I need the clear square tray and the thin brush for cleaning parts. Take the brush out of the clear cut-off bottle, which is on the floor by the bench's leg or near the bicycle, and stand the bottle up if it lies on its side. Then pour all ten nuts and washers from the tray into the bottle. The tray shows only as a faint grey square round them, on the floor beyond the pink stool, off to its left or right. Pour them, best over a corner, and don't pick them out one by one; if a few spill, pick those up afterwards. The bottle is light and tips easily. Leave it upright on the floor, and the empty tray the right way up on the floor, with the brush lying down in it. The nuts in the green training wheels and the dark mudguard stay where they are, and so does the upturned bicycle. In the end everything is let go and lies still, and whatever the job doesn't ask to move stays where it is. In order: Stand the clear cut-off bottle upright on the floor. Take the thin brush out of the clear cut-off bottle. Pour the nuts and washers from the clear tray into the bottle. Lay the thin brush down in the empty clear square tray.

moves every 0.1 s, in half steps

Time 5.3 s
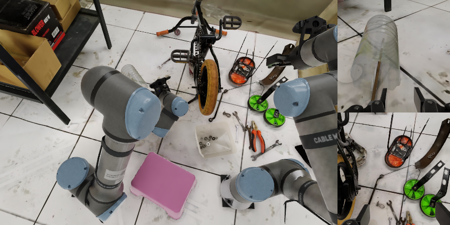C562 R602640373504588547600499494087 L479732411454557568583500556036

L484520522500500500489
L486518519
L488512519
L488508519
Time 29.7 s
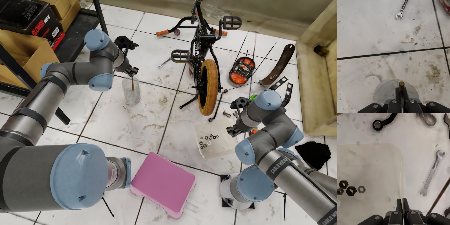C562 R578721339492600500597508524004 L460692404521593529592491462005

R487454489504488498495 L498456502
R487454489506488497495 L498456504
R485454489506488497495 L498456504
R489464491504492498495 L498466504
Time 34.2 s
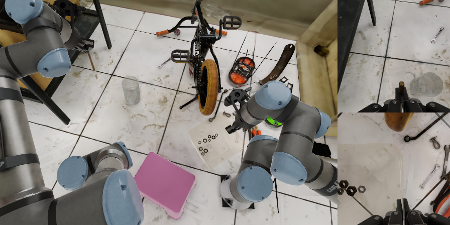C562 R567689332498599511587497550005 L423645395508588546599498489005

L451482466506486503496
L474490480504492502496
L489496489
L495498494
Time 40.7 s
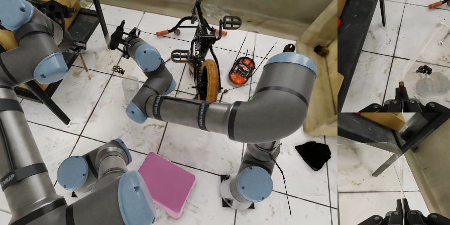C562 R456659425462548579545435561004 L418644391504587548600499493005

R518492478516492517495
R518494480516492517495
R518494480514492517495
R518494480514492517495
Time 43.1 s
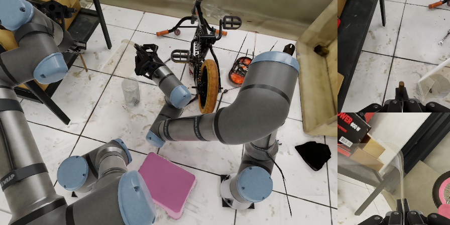C562 R468654411443502582561434544004 L418644391504587548600499493005

R502468498489496491495
R502472500482494484495
R504482502471490473495
R506488501465488465495
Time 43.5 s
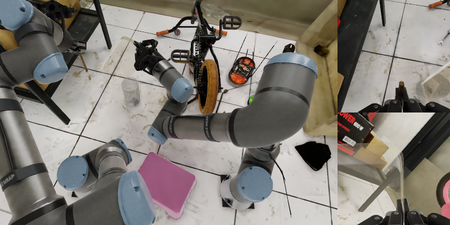C562 R468650411441511580555433550004 L418644391504587548600499493005

R506494501460486460495
R508498501458486458495
R508500499456484456495
R510500499454484456495
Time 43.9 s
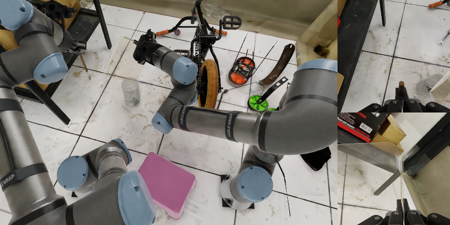C562 R468650412440535572540434564004 L418644391504587548600499493005

R510500499454484456495
R512500499454484456495
R512500497454486456495
R512498497456486456495
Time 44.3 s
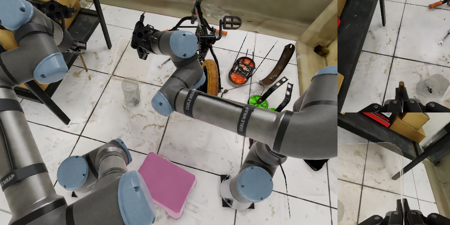C562 R469651412445558560523442578004 L418644391504587548600499493005

R510498497462488463495
R510498497469490471495
R508500497480492480495
R504502498487496487495
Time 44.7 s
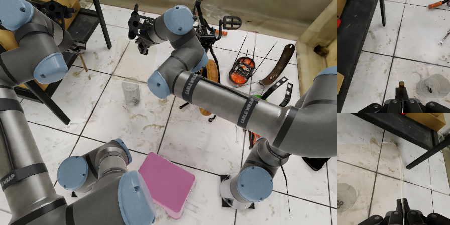C562 R470650411451572549513451586004 L418644391504587548600499493005

R502500500493498493495
hold
hold
hold
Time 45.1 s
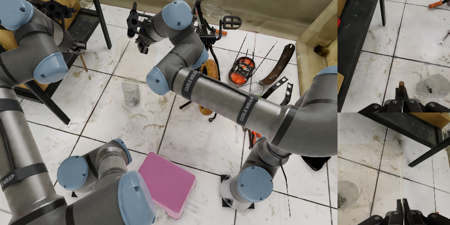C562 R470650411453575547511452587004 L418644391504587548600499493005

hold
hold
hold
R510560483491496491495
R546700437468486463495
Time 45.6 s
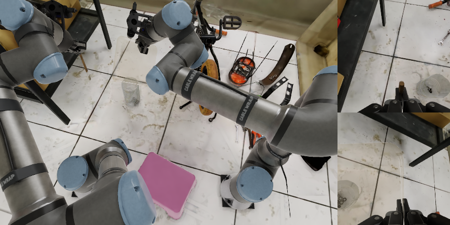C562 R470652411453576545510453588004 L418644391504587548600499493005

R546698437468486463495
R608838369442476435495
R594774389451482446495
R580710408462486459495
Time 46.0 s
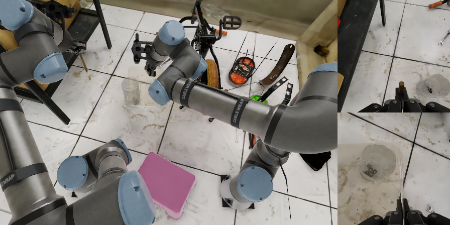C562 R479684400468591527495470595004 L418644391504587548600499493005

R637770351442482443495
R613708377454486456495
R595664399462488463495
R637690357450486454495
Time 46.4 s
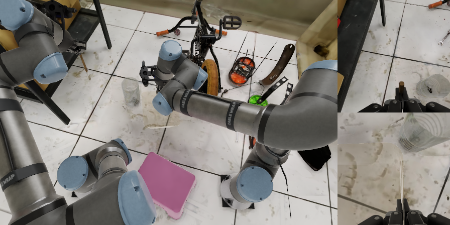C562 R491710386485599507485490598004 L418644391504587548600499493005

R608642387461490466495
R619642378458490464495
R588598411470492475495
R561564440480496482495
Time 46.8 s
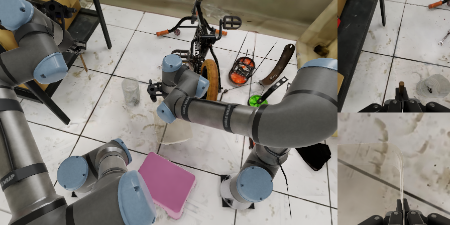C562 R504726373499600491481509598004 L418644391504587548600499493005

R535536465489498491495
R518518480495498494495
R509510489
R505506493
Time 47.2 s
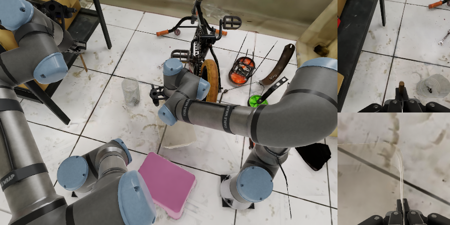C562 R508729369503599487480513597004 L418644391504587548600499493005

R502502498
hold
hold
R498506502
R498512502
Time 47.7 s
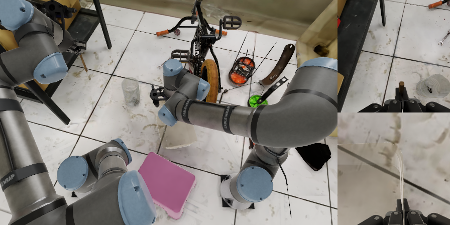C562 R508730369503599487480513597004 L418644391504587548600499493005

R498516502
R500520500
R500520500
R500520500
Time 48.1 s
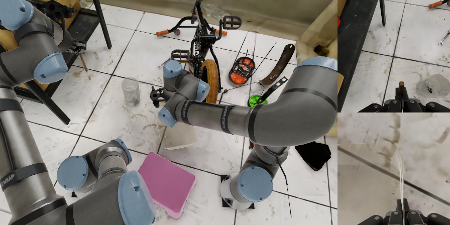C562 R508732369503599488480513597004 L418644391504587548600499493005

R498518500
R498516502
R498514502
R498514502
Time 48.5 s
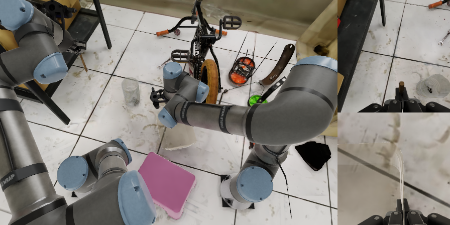C562 R508734369503599488480513597005 L418644391504587548600499493005

R500512500
R500510500
R500510500
R498508502
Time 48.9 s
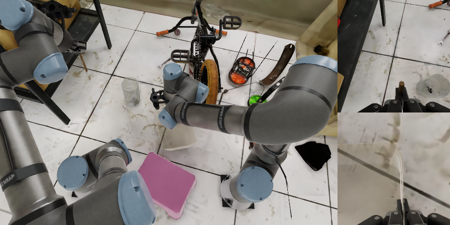C562 R508735369503599488480513597005 L418644391504587548600499493005

R498508502
R498508502
R498508502
R500508500
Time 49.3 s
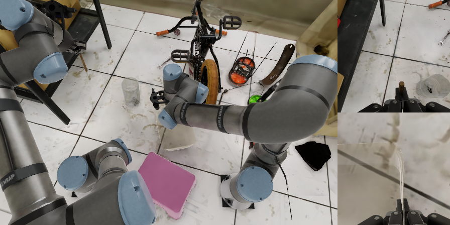C562 R508736369503599488480513597005 L418644391504587548600499493005

R500508500
R500508500
R500508500
R498508502
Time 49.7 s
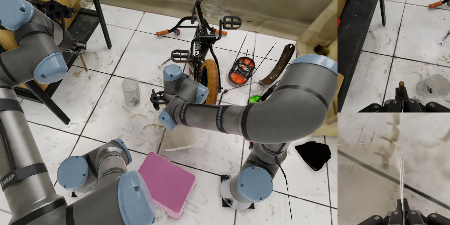C562 R508737369503599488480513597005 L418644391504587548600499493005

R498506502
R498504502
hold
hold
hold
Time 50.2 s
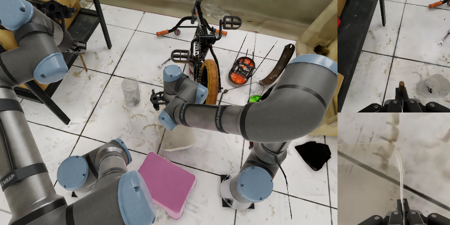C562 R508738369503599488480513597005 L418644391504587548600499493005

R500500500500502500517
R500500500500502500517
R500498500500502500517
R500498500498500500517
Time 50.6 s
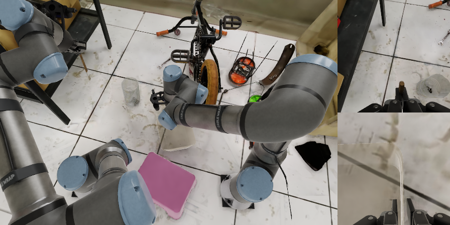C562 R508738369503599488480513597019 L418644391504587548600499493005

R500486502498500500505
R500474502
R498464504
R498454504
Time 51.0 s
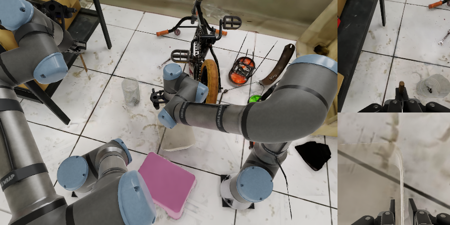C562 R508736369503599487481514597021 L418644391504587548600499493005

R497452506
R497450506
R497448506
R498456504
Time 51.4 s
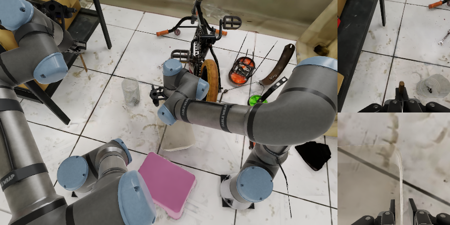C562 R508730370503599487481514597021 L418644391504587548600499493005

R498468504
R498480502
R498488502
R498494500
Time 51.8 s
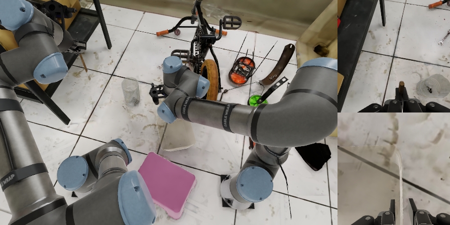C562 R508727370503599487481514597021 L418644391504587548600499493005

R500496500
hold
hold
hold
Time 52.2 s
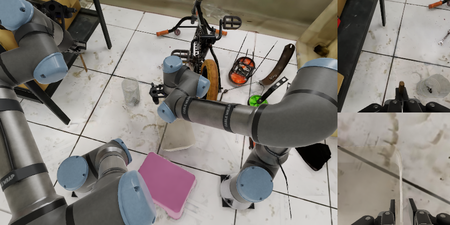C562 R508727370503599487480514597021 L418644391504587548600499493005

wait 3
R504486504502504500500
R520442516506516501500
R545378528513534505500
R580304539519556508500
R622238537523576512500
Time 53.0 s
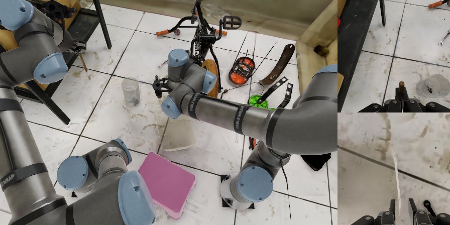C562 R512714373500600491492509599021 L418644391504587548600499493005

R607278526519564510500
R643246509521576512500
R612314500515556509500
R651282478519570512500
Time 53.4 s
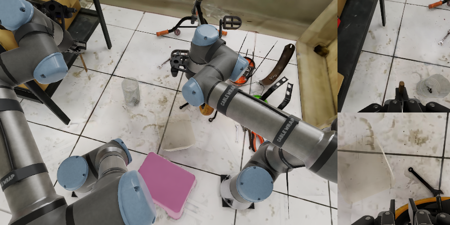C562 R527686375494600500521501598021 L418644391504587548600499493005

R618336477515552509500
R656306451517566512500
R684294425520574516500
R654334433515560513500
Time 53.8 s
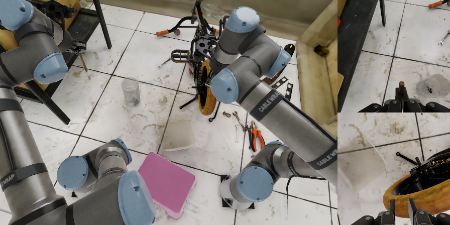C562 R545663371491599510546496589021 L418644391504587548600499493005

R665338414517562514500
R652362409515558513500
R627390418513548511500
R591424439509534509500
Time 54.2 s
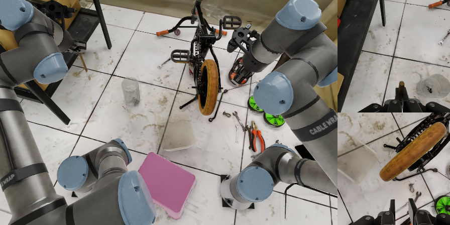C562 R563646361489598519566493575021 L418644391504587548600499493005

R557454461505520506500
R530476479502512504500
R515488491502506502500
R506492495
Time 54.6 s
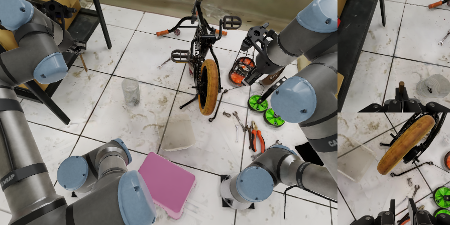C562 R568642357488597521571493571021 L418644391504587548600499493005

R502496498
hold
hold
hold
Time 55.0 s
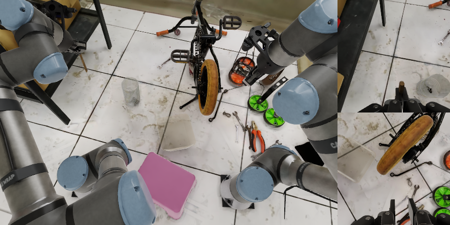C562 R568641357488597522571493570021 L418644391504587548600499493005

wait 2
L502504500498502500496
L510510503496506502496
L524522504490514505496
L543538508485522507496
L561552508479534512496
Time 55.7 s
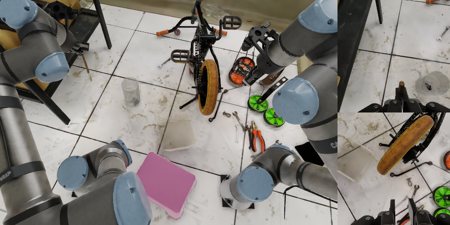C562 R568641357488597522571493570021 L421646392505589545599500489005

L581568508473544517496
L601582509468554521496
L621594505462562526496
L640606497461572532496
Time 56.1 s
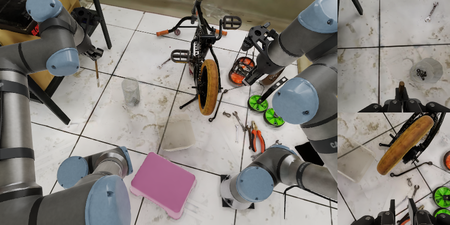C562 R568641357488597522571493570021 L432655393506594532595505468005

L656616489459580538496
L671622478458588544496
L684628465458594548496
L692630450461600554496
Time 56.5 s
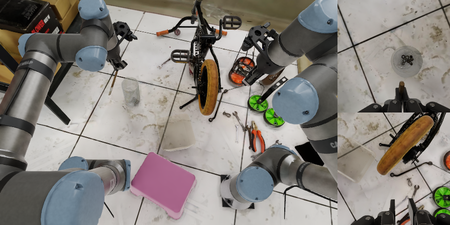C562 R568641357488597522571493570021 L452670391497599514576511436005

L699632435465606557496
L701632419470610561496
L702630405474612565496
L653596421481586550496
